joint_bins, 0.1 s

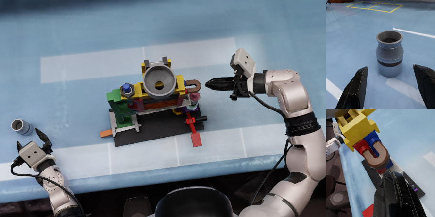R joints -65 -60 30 23 56 50 65, 347 -105 217, 24 87 -43, 83 -41 -37, 0. L joints -2 30 16 20 -33 -4 11, 297 409 37, 80 53 -27, 55 -83 0, 56. Camera 86 37 952, 28 -3 -96, -10 -100 0

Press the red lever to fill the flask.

129 127 128 127 128 129 127 0 128 128 128 128 128 128 128 174
